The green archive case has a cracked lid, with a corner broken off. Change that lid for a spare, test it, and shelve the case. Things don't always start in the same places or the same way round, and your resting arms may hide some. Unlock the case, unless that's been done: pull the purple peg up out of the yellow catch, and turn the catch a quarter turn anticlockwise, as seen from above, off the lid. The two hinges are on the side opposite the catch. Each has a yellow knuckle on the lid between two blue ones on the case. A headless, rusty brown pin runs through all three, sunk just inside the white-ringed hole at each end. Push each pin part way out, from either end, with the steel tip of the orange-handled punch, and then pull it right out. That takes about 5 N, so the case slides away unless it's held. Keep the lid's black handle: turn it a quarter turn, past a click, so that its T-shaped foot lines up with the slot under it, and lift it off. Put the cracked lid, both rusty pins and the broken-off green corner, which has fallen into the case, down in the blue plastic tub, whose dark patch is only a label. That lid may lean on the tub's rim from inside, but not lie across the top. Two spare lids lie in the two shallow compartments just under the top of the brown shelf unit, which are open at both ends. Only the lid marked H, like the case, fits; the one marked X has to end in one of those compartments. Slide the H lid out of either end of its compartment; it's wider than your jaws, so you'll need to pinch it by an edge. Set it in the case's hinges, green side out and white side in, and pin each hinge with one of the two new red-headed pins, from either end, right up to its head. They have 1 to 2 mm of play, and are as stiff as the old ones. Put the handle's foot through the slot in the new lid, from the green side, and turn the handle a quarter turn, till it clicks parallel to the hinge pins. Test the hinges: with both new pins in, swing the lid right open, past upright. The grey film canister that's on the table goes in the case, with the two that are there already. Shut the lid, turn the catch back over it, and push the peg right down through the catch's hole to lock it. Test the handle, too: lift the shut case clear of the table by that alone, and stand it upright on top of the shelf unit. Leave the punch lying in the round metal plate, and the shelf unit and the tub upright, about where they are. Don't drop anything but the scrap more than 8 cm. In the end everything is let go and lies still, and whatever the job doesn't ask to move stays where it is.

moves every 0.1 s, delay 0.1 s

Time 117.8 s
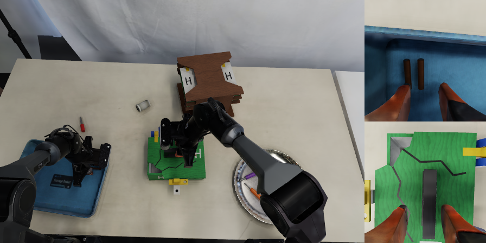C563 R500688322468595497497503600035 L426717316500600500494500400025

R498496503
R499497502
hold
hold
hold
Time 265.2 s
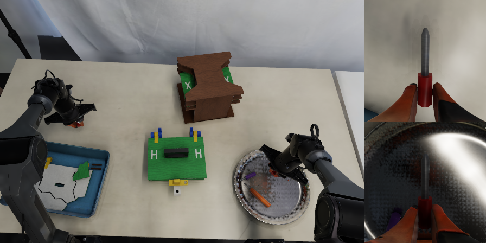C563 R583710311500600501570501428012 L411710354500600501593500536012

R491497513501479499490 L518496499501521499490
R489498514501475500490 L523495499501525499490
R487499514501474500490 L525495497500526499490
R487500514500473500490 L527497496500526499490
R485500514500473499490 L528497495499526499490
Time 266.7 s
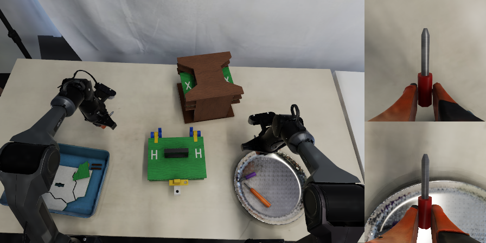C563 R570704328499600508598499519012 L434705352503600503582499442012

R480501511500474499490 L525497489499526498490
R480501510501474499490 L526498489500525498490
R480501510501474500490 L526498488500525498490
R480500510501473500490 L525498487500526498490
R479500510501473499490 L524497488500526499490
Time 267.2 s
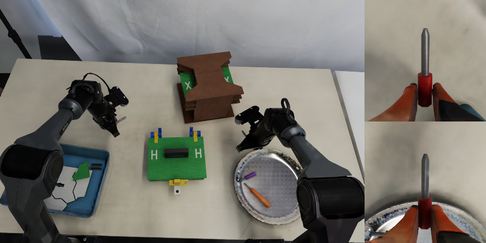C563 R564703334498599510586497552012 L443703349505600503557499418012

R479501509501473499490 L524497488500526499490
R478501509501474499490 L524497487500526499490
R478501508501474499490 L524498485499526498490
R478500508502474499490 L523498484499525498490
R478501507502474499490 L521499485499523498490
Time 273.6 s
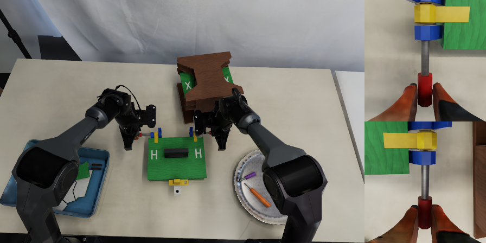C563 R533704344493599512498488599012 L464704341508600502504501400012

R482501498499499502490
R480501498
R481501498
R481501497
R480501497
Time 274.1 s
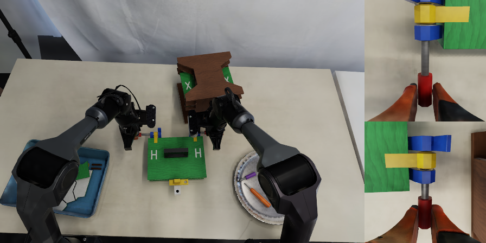C563 R528704344493599511497488599012 L464704341507600501503501400012

R480501497
R481501497500500503490
R480501497
R477501497500500503490
R477501497500500503490
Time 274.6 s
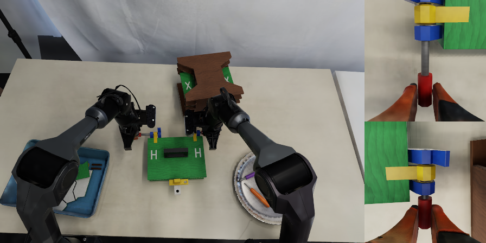C563 R526704344493599511497489599012 L463704341507600501504501400012

R479501496500500503490
R482501496500500504490 L505500499
R485501496500500503490 L508500499
R486501496500500503490 L511500500
R486501496500500503490 L514500500500501499490
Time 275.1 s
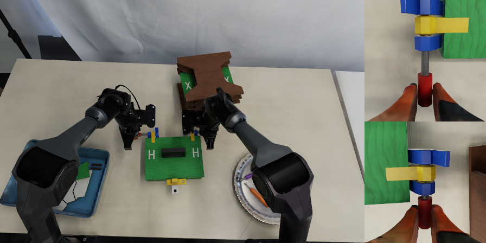C563 R524704345493599511497489599012 L464704341507600501504501400012

R487501497500500503490 L515500500
R488501497500500503490 L514500500
R489501497500500503490 L515500500
R490501498 L517500500500499498490
R491501498 L519500501
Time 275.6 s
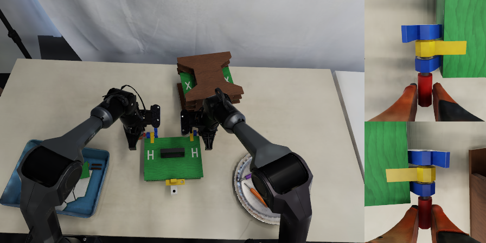C563 R523704344493599511498489599012 L467704341507600501504501400012

R491501498 L523500501
R497501498 L526500501
R503501499500499501490 L526500500
R507501499 L529500501501501497490
R511501499500499500490 L532500501501501496490
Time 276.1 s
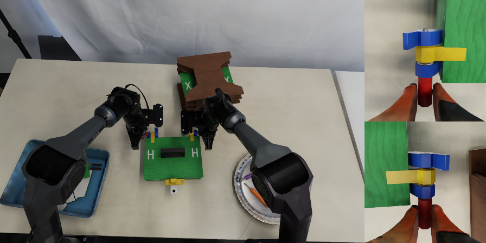C563 R523704344492599511498489599012 L469704342506600501504500400012

R510501499 L528500499501501496490
R506501499 L525500497501500496490
R503500499 L522500497500500496490
R503501499 L521500497501500496490
R503501499 L521500497501500496490
R502501499 L521500497501500496490
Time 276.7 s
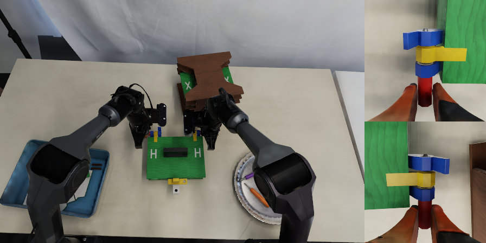C563 R525704344492599511499489599012 L471704343506600501504501400012

R502501499 L521500497501500496490
R502501499 L521500497501500496490
R502501499 L521501497501500496490
R502501499 L521501497501500496490
L521500497501500496490
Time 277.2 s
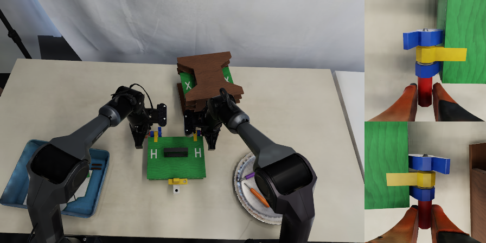C563 R525704344492599512498488599012 L471704342506600501504501400012

L520500497501500496490
L516500497501501496490
L513501497501501497490
L510501497
L510501497500501497490
L507501497
L504500496
L501501496500500498490
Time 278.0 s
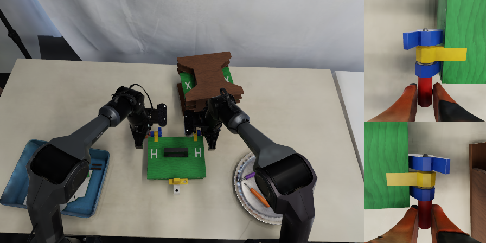C563 R525704344492599512497488599012 L472704342506600501504501400012

L501501496
L501501496
L501500496
L501500496
L501500496
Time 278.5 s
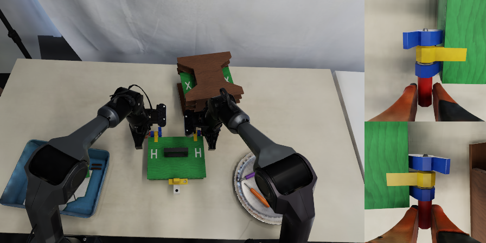C563 R525704344492599512497488599012 L472705342507600502504502400012

L501500496
L501500497
L501500497
L501500498
L501500498
L501500498
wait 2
R500500500500500500514 L501500499500500500514
R500500500500500500512 L501500499500500500512
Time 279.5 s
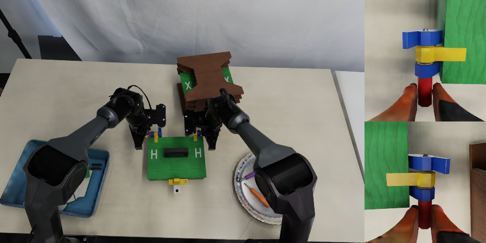C563 R525704344492599511497488599013 L472705342508600502504502400013

R500500500500500500509 L501500499500500500509
R502499502 L497499503
R503499502 L496499504
R502499502 L496499504
R502495502 L496495503
R502491501 L496491503
R504484502 L493484503
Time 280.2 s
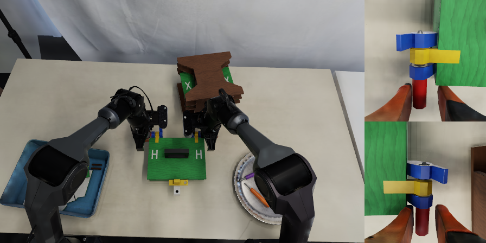C563 R524705344491599511497488599022 L473705341509600501503501400023

R506478502 L491479504502500500500
R511474502500503500500 L484478506506499501500
R515473503500505501500 L477479509509499502500
R518481502499512502500 L467489516515499506500
R520488501498518503500 L460499522520500509500
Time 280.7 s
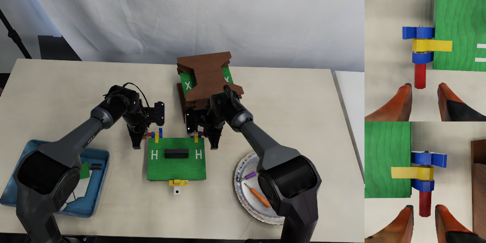C563 R527699343492599509499491600022 L471697340510599505504505400023

R521494500497523503500 L459503526524502510500
R521498497495525503500 L461502526526503510500
R521500496495526503513 L467498524526506508508
R521500495495526503513 L472496521526508506508
R520500495495526503507 L479494515525511504500
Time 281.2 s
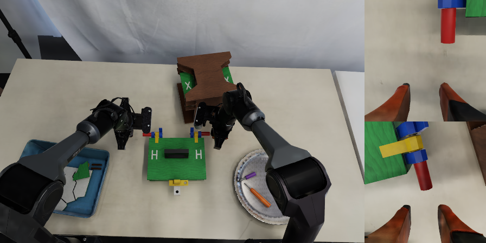C563 R534700341491599505528498596031 L458698347501594534496534406028

R520499496495526503500 L486493511524514503500
R519499496495526503500 L495494503522517501500
R519499495495526502500 L502494497520519499500
R519499494495526502500 L508494490518520497500
R519499493495526502500 L512494485517522496500
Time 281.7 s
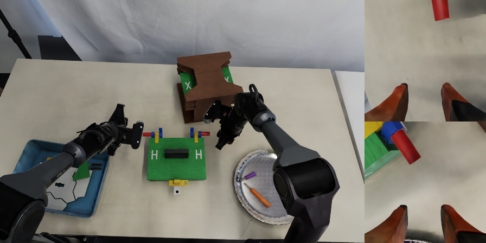C563 R541702338489599499559507580035 L455698346510581557478558422030

R518499493494526502500 L515493479516522496500
R518499493494526502500 L516493476516522495500
R517499493495525502500 L518493471514522493500
R516499493495524502500 L521494466513522492500
R512497496497518501500 L517495475509516493500
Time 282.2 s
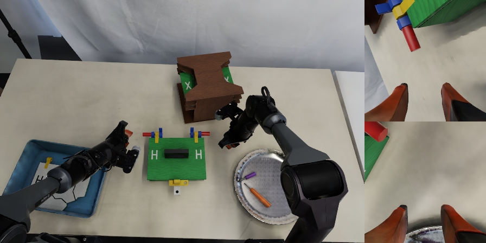C563 R548703333485599494582515555035 L460697335533568565461573444030

R510497497497516501500 L516498474506514493500
R510497497497516501500 L516501471505515493500
R511497496497517501500 L517504466504516493500
R512498495497517500500 L518504462502516492500
R511498495497517500500 L518502461502516491500
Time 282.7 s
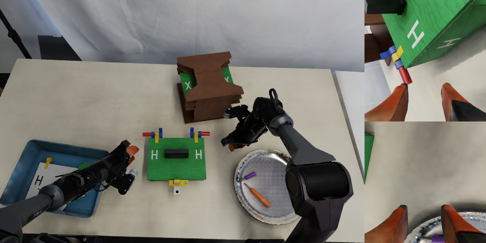C563 R551704331483598492592519534035 L466698322552560560458580456030

R511498495496517500500 L518502459501516491500
R508497498498513501500 L514500471501511493500
R509497497497514501500 L513498470501511492500
R510497495497516501500 L513497466500511491500
R510497495497516500500 L513497467500511491500
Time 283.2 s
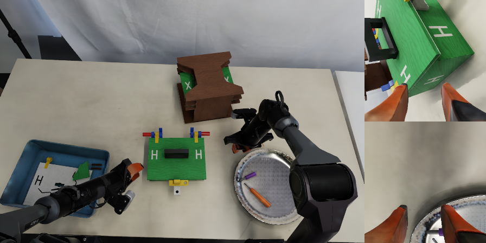C563 R554705328480598490597521515035 L471700308567555550460583462030

R511498494496519500500 L509497479500508494500
R512498493495521500500 L505497491501504496500
R513499492494524501500 L502498497
R513499491493525501500 L502498497
R513498490493525500500 L501499498
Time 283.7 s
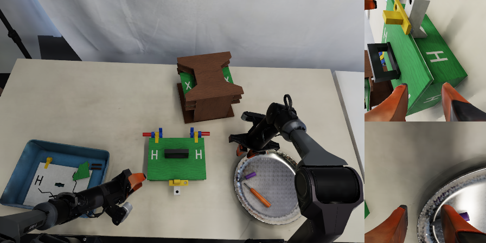C563 R558706325477596488597522487035 L473699301573551545461586466030

R512498490493525500500
R512498490492525500500
R511499490492525500500
R511498490492525500500
R510498489492525500500
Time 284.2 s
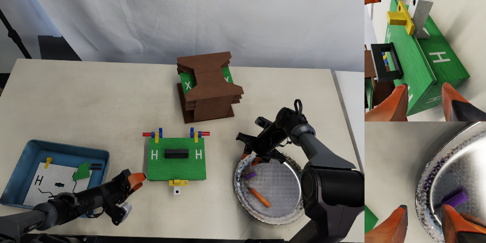C563 R561707320472595485587518453035 L473698301574550545463586466030

R510498489492525500500
R509498489492525500500
R509498489492525500500
R508498490492523501500
R506498493494517500500
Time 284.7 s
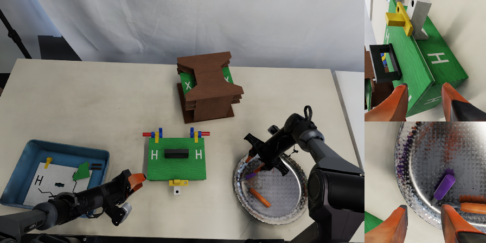C563 R564708315467593484566511426035 L473699301574550544462586466030

R506498494495515500500
R505497493495515500500
R506497493494516500500
R506497493494517500500
R506498492493517500500
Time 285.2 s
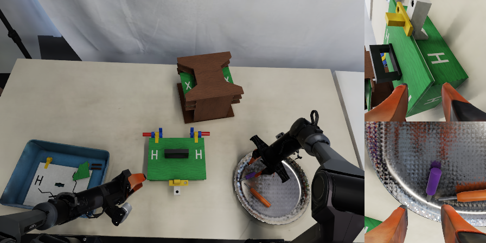C563 R565708312463591484549505413035 L473699301574550544462586466030

R504498494495512500500
R503497497498507500500
R502496499500503500500
R502496500
R503497500
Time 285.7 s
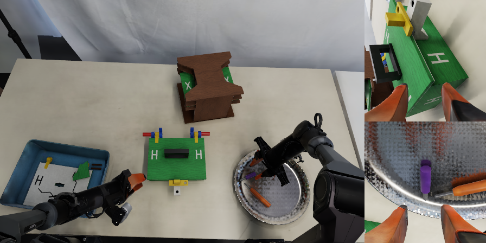C563 R566708310461590484538500408035 L473699301574550544462586466030

R503497500
R502498499
hold
hold
hold
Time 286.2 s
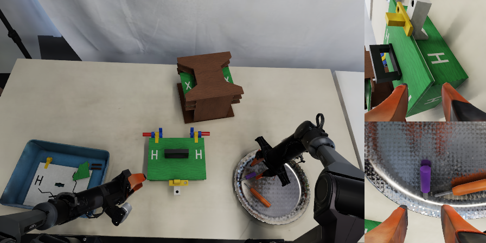C563 R566707310460591485538501407035 L473699301574550544462586466030

hold
R500510500 L504503502
R499521500 L508505503500501501500
R499528501 L510505505
R499532502 L511503508
R499528503 L511502511
R499524503 L512501512503500499500
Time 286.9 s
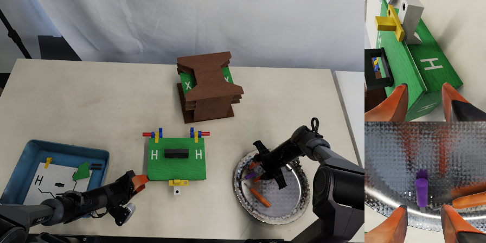C563 R566715309460590484537500407035 L476702300574553542461584464030

R499518503 L512501511503500499500
R499514503 L511501511503500499500
R499509502 L510500510503500499500
R499506502 L510500510503500499500
R499505501 L508498508
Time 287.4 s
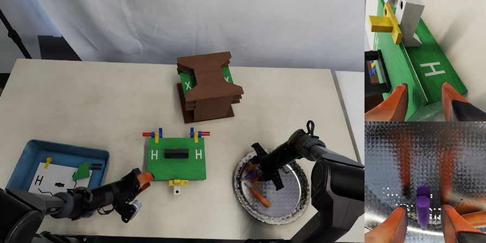C563 R566720310460590485536500407035 L479705303574552542461585464030

R500505501 L505497507
R500505501500498500494 L503496505
R499505501500498500494 L503496505
R499503501 L503496505
R500501502 L503496505
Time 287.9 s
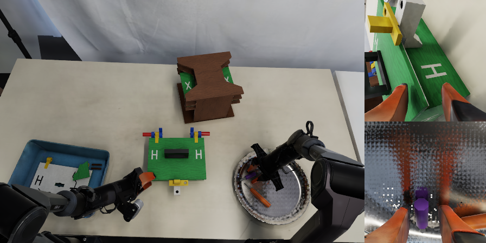C563 R566721309460590484537500407030 L480705303574552543461585464030

R500500502 L503496504
R500500502 L502497502
R500500502500500499490
R500500502500500500490
R500500501500500500494
